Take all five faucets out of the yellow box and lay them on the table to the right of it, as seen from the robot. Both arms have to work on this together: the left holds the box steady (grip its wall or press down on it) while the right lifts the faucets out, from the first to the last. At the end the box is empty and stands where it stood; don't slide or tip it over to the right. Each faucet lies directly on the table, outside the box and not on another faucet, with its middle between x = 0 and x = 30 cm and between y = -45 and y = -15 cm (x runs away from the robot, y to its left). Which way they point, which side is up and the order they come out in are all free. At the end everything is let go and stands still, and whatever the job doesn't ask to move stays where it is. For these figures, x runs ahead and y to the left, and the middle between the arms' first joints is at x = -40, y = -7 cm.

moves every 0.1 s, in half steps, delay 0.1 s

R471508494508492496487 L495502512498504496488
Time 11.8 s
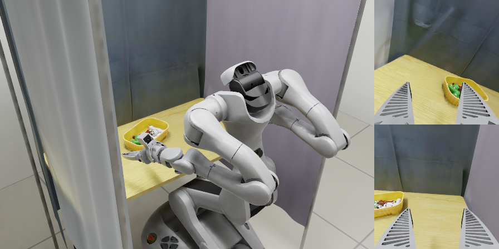C534 R541761679440536571576498565119e630721542 L442761597441535572565468569119e557723480

R442518491516486493487 L492506525498510490488
R442516491518486494494 L493500530499510492494e438568502
R440512491518486494484 L492496535500510494487e430562499
R432514490519484490484 L491502532497510495487
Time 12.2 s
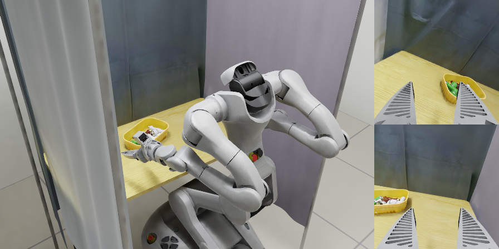C534 R531764677436532570570489570100e633725546 L441763600447540575566465566102e550733482

R428514489519482490494 L490500533497508495494
R427512490519484490484 L490498533497508495487e427564530
R427512490520484488483 L490500533495506496487e421558528
R427512490519484487493 L488506532493506496495
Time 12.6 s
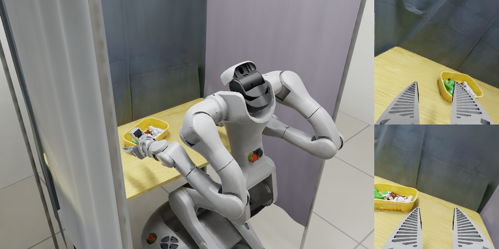C534 R517768674430528566561474575074e634733554 L439764606453545576568464564081e538745487

R456506497512490492500 L493502520497504497500
R456502499512490492483 L492498525497504500488e455524517
R440508491514488486483 L494508529494504498488e444528523
R428510489516484485493 L488512529493502499494
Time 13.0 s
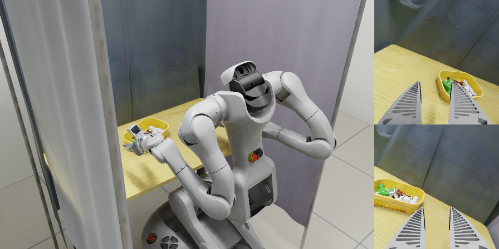C534 R506770672427528562552463577056e633741562 L438766611456549575569465563069e527753493

R427506493516484485484 L488510532493500502487
R426506495517484483483 L493512536493502502487
R433502498516484485493 L496512533494502500494e438512511
R433502498516484482493 L493516533492498504488e446510512
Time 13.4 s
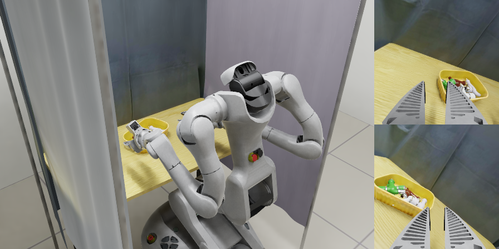C534 R491772669423530557537450578034e628750574 L436769617456553573570469565051e517758499

R430502496517482480493 L489516538490496505487
R443498502513486485500 L491512532493496505494
R442496503514484483500 L490518533494494508488e459500502
R433500498517480477500 L490524539492490509488e454500498
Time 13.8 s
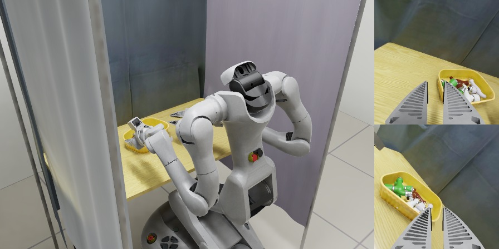C534 R479774667421536550521439576026e621758587 L436772624453555569569475568035e510760503

R452494507513488485500 L491520523494492508495
R458490512513490485500 L492518525497490510500
R456500502513486482500 L494522532495486512500
R458492512513486485500 L497524529495488509500
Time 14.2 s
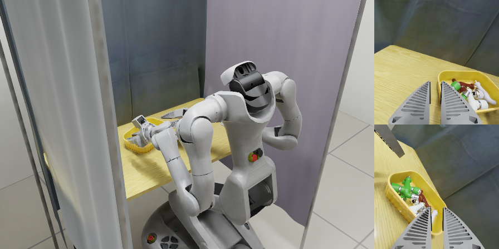C534 R469775665421543544503431573026e612762601 L435777630444555563565482574025e504760504

R475492511509492492500 L494510516498494506500
R482494509508494494500 L495508512499494507500e521506518
R483502501505494491500 L497512516501490508500e530508523
R484498507505494491500 L506516518500492503500
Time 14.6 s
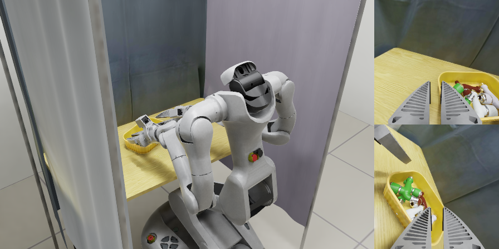C534 R463775665422547541493428569026e606763611 L434779634437552558562488578025e505761508

R486496507505494494500 L501514511499494504500
R489496507507496495500 L498506509500494506500
R490498502504496495500 L498506509499494504500e529504519
R490498502504496495500 L498506509499496504500e536504523
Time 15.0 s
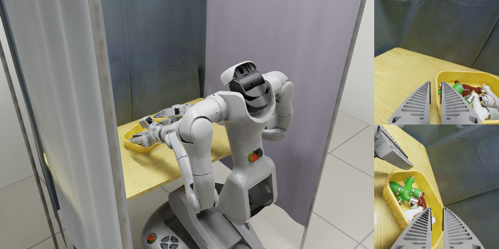C534 R461775665422549539487426566026e603762616 L434782636433550555558490581025e507762511

R492500504504496495500 L507512511500496500500
R492500504504496495500 L505512507499496502500
R495500503 L500504506
R497498503 L499500504e515500507
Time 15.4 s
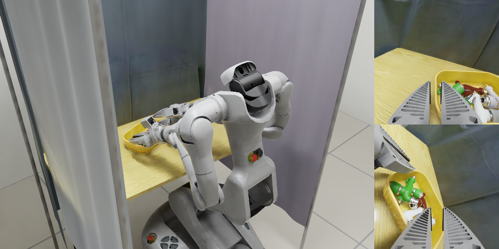C534 R459775665423551538483426565026e601762619 L435784638431550553557491582025e512762514

Le516500506
L504502501
L503504500
hold
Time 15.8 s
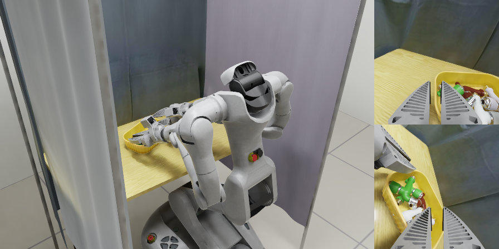C534 R459775666423551538483426565026e601762620 L434783638431549553556491582025e513762515

hold
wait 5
R482502500505490488500 L499508502
R466506500511482478500 L496516502498500496500
R460492513517478477500 L493518502
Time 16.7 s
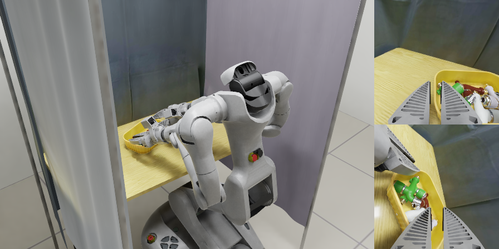C534 R457777664424555535475426562026e598761624 L435785638431550552557492582025e514763515

R463490513517478477500 L492518506498500496500
R467492514517476477500 L492518506498500496500e512502520
R470492514517476477500 L494518508498500493500e512502520
R477498509514476478500 L495520503498498493500
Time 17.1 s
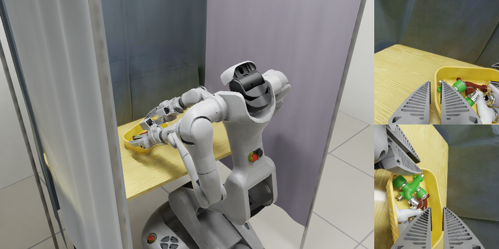C534 R451778665429565529452426548026e587755638 L434789639433553552557492582025e514763517

R478496507514476478500e462446578 L493516505498498496500
R482498509514474478500e467438582 L495510503500500497495
R484488525517476480500 L496502502501500498495
R489494519515476479500 L496498502500500500490
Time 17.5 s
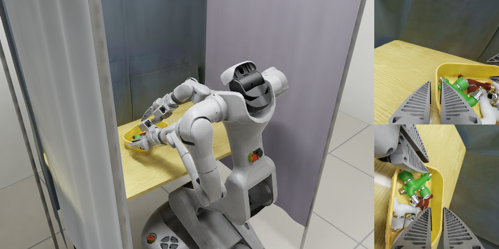C534 R447779666436574523433432530026e580746652 L433792639434556550556492582022e515763520

R492500512514474478500e471438556 L497498503500500500490
R494498510515472479500e474432559 L499498502500500500492
R492486525517474480500 L497498500500500500494
R497492519514474480500 L499498502501500498495
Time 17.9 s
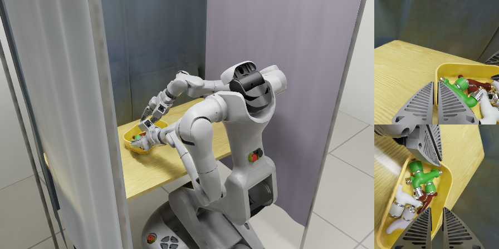C534 R447781668445581520418443509026e574735662 L433792640434556550556492582007e515763520

R499498510514474480500
R504502508512472479500e475432539
R505500507512472479500e476422540
R501482527516474482500 L498498499500500500505
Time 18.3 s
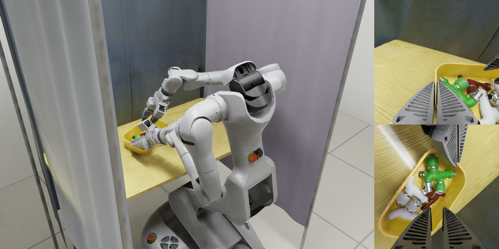C534 R448784669456588518411457487026e569725668 L433792640434556551556491582004e514763520

R503488518513472482500
R509498511511472481500
R512502508511472481500e474436518
R513502506511470481500e474428518
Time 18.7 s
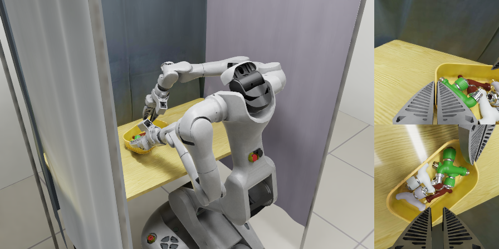C534 R451784673465592519410473466026e564715672 L433792640434556550556492582004e514763520

R504482519513472482500
R510490513511472481500
R516500509511470481500
R519502506508472481500e475444502
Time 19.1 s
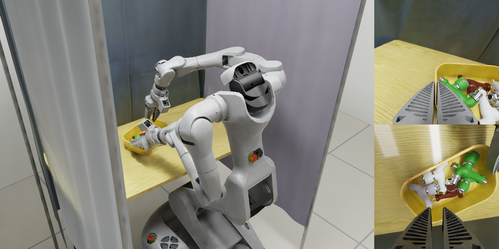C534 R454784677474594522417490446026e559704673 L433792640434556550556492582004e514763520

R515500504506476484500e476440503
R499484507506482490500
R503492500504486493500
R507500495501488493500e487464500
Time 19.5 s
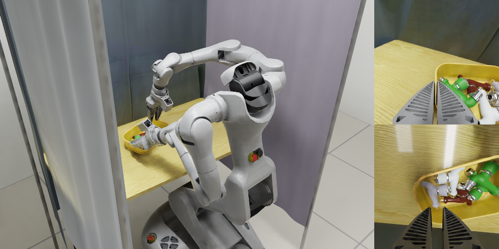C534 R458785680482595524425502433026e555696673 L433792640434556550556492582004e514763520

R507502498501490493500e486456498
R497488500504490495500
R500494497502488494500
R504500495501490493500
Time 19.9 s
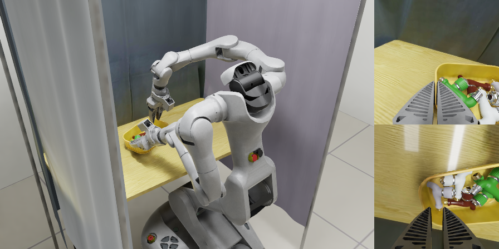C534 R460785681485596525431508428026e552690673 L433792640434556550556491582004e514763520

R501500496e491474498
R498500493e497476500
R491490492
R495498490
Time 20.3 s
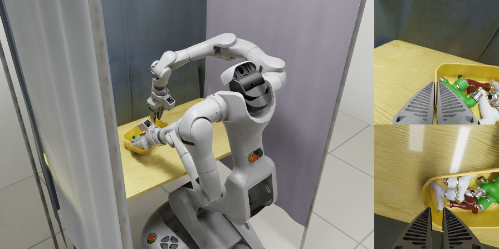C534 R461786681487596526434511426026e551687672 L433792640434556550556491582004e514763520

R496502489
R498502490
R499502492
R498502496
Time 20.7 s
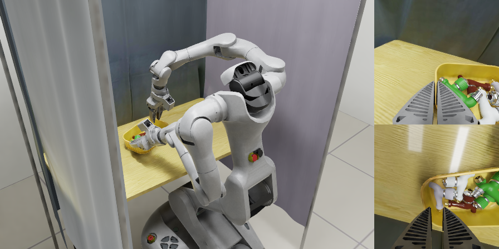C534 R460785681487596525434510426026e551687672 L433792640434556550556491582004e514763520

hold
hold
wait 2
Re500470500
Re494442498
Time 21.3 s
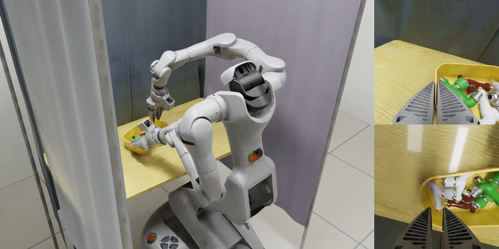C534 R461786680487596524434510426026e550686672 L433792640434556550556491582004e514763520

R489484507e488424490
R494486508e485422484
R495490506e483418477
R497492510e478414471
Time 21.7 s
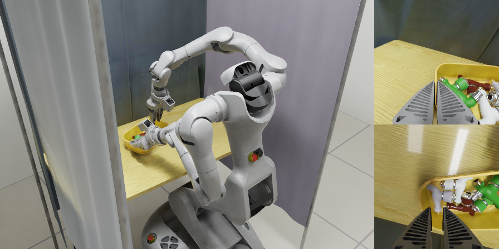C534 R461787679487596524434510425026e548676670 L433792640434556550556491582004e514763520

R498492514e480418468
R500490516
R501492517
R507502511
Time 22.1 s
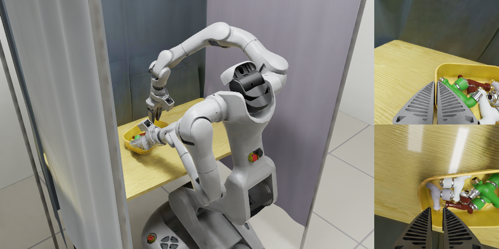C534 R460785679486596525434510425026e545667667 L433792640434556550556491582004e514763520

R505502507
R502500507
R502500504
hold
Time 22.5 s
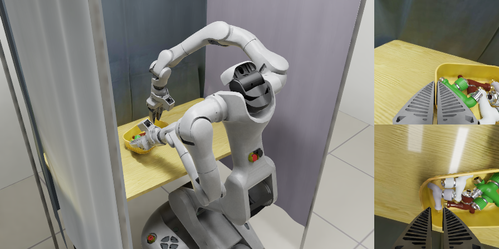C534 R460785680487596525434510426026e545665666 L433792640434556550556491582004e514763520

hold
hold
hold
R500524503
